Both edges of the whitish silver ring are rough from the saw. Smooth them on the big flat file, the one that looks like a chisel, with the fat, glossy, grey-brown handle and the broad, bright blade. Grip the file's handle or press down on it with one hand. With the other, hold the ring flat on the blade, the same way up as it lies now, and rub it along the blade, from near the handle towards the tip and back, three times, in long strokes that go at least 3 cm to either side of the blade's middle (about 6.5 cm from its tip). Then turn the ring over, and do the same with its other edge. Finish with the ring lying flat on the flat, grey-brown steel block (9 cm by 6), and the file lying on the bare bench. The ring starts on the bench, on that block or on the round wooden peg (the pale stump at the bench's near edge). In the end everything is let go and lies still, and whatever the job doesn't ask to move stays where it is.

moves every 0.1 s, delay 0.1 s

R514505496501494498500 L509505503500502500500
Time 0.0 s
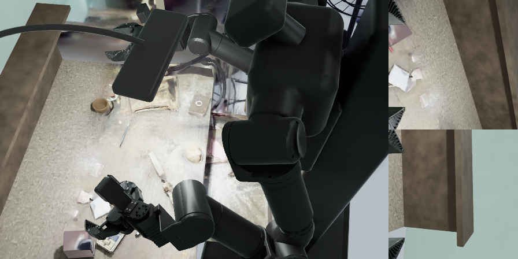C556 R426735498404526514514500599108e571731470 L440739354435560546555497583109e557725322

R528510493503488495500 L519509505500505500500
R527511498503491495500e529491532 L519510504500504499500
R527510497503490495500e529488534 L519510503499503499500
R531512493504487494500 L522510505499505500500e528484491
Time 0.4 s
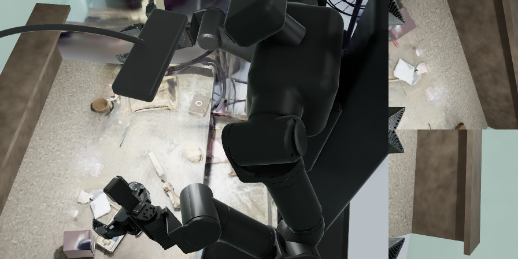C556 R436738495405531499498497600108e580728477 L446742356437560549560497580109e564722322

R526510496503490495500 L519510504500504500500e524484488
R526510495503490495500 L519511501499504499500
R531511493503488495500 L522513503499505499500
R526510497503491496500 L519511503499504499500
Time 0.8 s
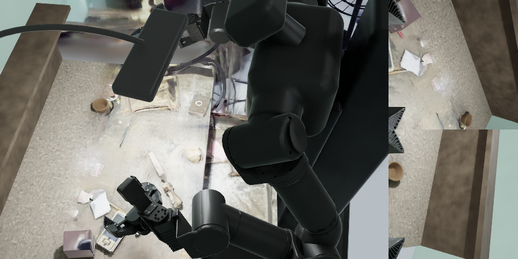C556 R445742492408537487484494598108e588724485 L453745358440560553565498576109e572717319

R527511496503490495500 L520512503499503499500e519480488
R531511492503487494500 L522512505500505500500e521475484
R526509497503490495500 L520512502499504498500
R527510496502490496500 L520513501499504498500
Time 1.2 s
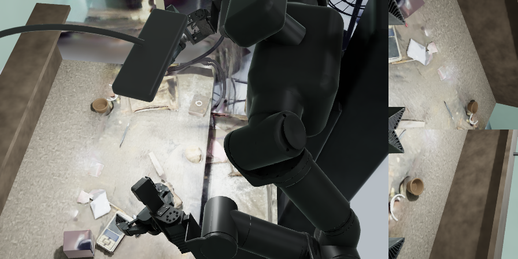C556 R456746490414544474468492594108e597718491 L460749360443560557570498572109e580709315

R531511493503487495500 L521511505499505500500
R526512496503491495500 L519512504499504499500e512477485
R527512497503490495500 L520511504500504499500e509475481
R532512492503487494500 L524512504499505499500
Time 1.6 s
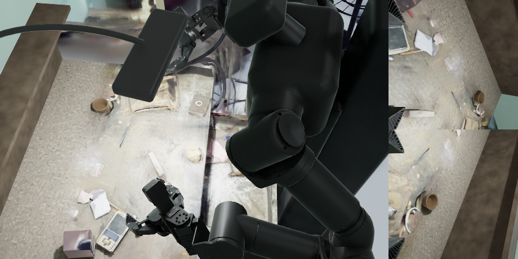C556 R468749486423550461451491587108e603711497 L468752362447560560574499567109e585702312

R526511498503491495500 L520512503499504498500
R526511496503490495500 L519511504499504499500
R532513494503487494500 L522512505499505500500e506477486
R526511497503490495500 L520511504500504499500e503478484
